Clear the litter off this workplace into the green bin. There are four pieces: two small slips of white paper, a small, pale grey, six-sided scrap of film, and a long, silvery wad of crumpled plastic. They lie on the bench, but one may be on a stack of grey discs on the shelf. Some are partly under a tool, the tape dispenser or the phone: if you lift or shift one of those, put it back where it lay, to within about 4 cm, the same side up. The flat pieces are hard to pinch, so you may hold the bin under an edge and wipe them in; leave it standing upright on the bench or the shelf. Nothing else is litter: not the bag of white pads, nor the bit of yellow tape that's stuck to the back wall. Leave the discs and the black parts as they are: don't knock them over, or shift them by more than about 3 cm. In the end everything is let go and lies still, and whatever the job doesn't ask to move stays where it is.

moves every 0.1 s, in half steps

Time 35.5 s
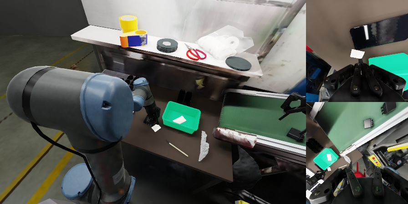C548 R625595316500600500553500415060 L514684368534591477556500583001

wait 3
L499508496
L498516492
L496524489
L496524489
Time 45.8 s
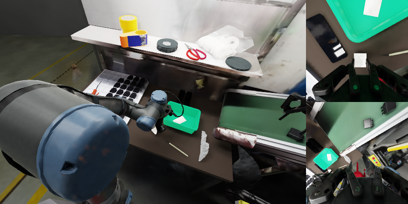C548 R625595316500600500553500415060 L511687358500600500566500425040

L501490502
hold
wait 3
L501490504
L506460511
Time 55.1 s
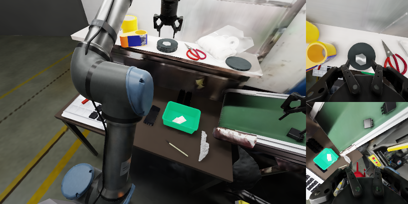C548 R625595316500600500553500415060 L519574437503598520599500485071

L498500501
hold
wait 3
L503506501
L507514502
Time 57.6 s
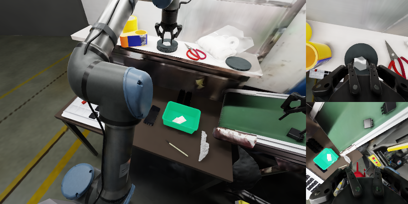C548 R625595316500600500553500415060 L521581439503598521599500486041

L500504500498500501460
L501504502498500501460
L501504502500500500460
hold
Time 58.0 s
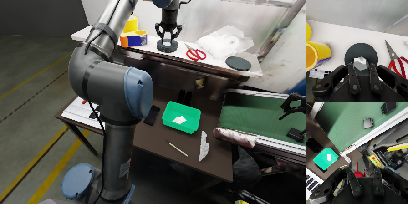C548 R625595316500600500553500415060 L521582439503598520599500486041

hold
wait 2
L500498500
L500492500
L500482500
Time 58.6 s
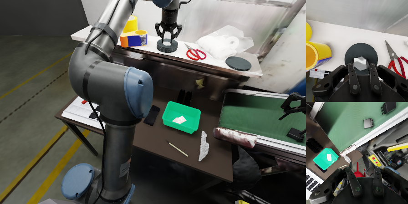C548 R625595316500600500553500415060 L521581439503598520599500486041

L500472500
L500466500
L501466502
L501478502
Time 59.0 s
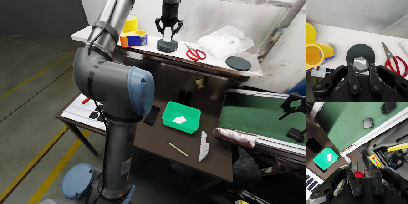C548 R625595316500600500553500415060 L521575439503598520599500486041

L501492502
hold
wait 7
L501498496
L505498482
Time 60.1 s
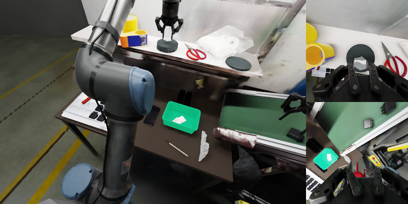C548 R625595316500600500553500415060 L521575439503598520599500486041

L509498461
L514496439
L516498419
L516502400
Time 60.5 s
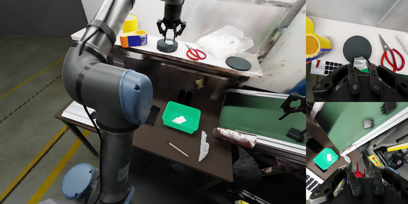C548 R625595316500600500553500415060 L524575428503598520599500486041

L513508384
L509518371
L503528360
L496540352
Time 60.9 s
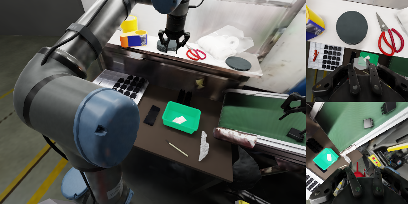C548 R625595316500600500553500415060 L525579405503598520599500486041

L491548349
L485560349
L480566353
L476570361
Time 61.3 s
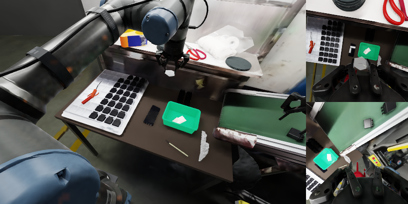C548 R625595316500600500553500415060 L522590378503598520599500486041

L475570376
L475568390
L477560409
L480548431
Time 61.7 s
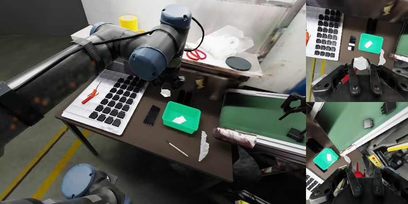C548 R625595316500600500553500415060 L518602359503598520599500486041

L486528458
L494512481
L499502496
hold
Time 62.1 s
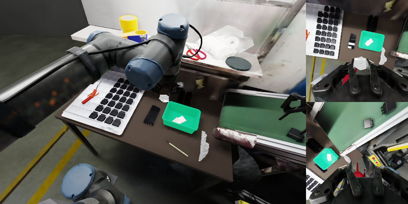C548 R625595316500600500553500415060 L517604355503598520599500486041

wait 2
L507510508
L530536534
L564578568
L595624593
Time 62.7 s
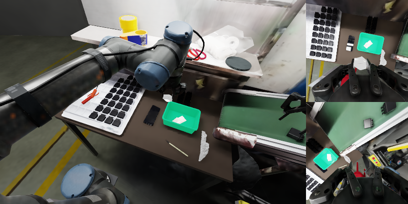C548 R625595316500600500553500415060 L524613363503598521599500486041

L615664603
L625700600
L624724586
L614736566
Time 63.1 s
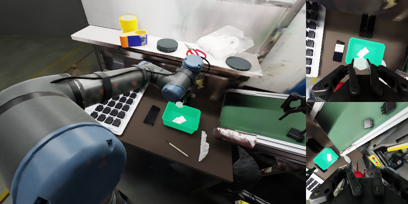C548 R625595316500600500553500415060 L546648381503598521599500486041

L598732542
L576710522
L554670506
L532610500
